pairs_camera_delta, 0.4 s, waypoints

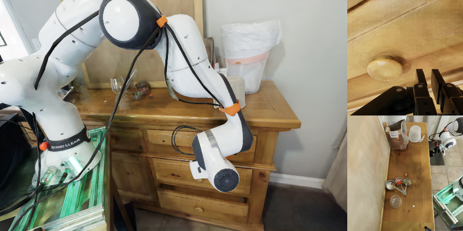R 154 180 795, 4 2 100, 88 48 -5, 12. Camera 349, -11 -88 -46

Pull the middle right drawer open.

position x=-22 y=+114 z=+38 rotation rx=-4.2 ry=-0.5 rz=-3.1 grip=+41
